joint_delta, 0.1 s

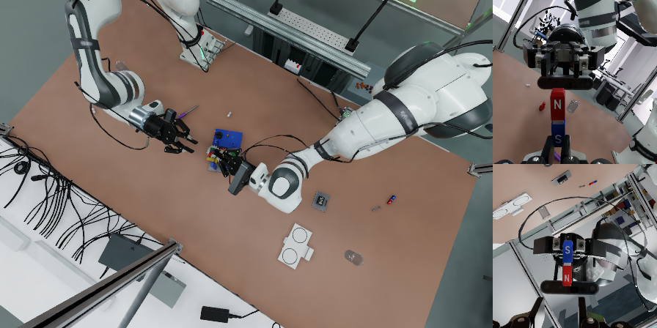R joints -4 19 28 -114 92 114 77, 533 -68 337, -5 99 -11, -87 1 50, 35. L joints -23 23 -5 -113 -101 113 106, 499 8 284, -8 -99 -11, -85 1 52, 11. Camera 594 201 971, -16 -10 -98, -51 86 -1

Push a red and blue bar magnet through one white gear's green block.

R520511505512509522504499 L500500500500500500500489
